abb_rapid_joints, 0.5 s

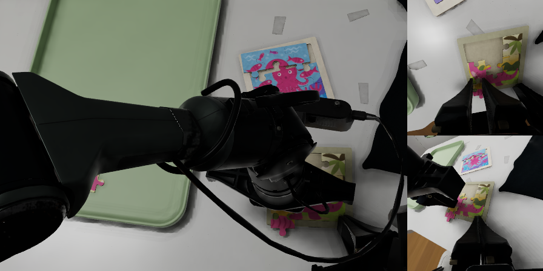R joints 87 126 -13 45 -64 41, 155 -69 15, 66 46 -59, 29 -88 -36, 0. L joints -57 117 -63 1 37 -50, 188 8 21, 2 -3 -100, -16 -99 3, 15. Camera 1 0 709, 36 15 -92, 6 -99 -14
T_ROB_R: MoveAbsJ [86.7,125.7,-12.5,45.3,-63.9,41.4], vmax, fine, tool0;
T_ROB_R: g_MoveTo 0.0;
T_ROB_L: MoveAbsJ [-57.0,117.4,-62.7,1.3,37.3,-49.6], vmax, fine, tool0;
T_ROB_L: g_MoveTo 15.3;

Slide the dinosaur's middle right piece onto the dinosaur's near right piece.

T_ROB_R: MoveAbsJ [86.1,124.9,-12.6,45.0,-61.9,40.3], vmax, fine, tool0;
T_ROB_L: MoveAbsJ [-53.8,116.4,-64.7,-6.6,30.9,13.3], vmax, fine, tool0;
T_ROB_L: g_MoveTo 14.6;
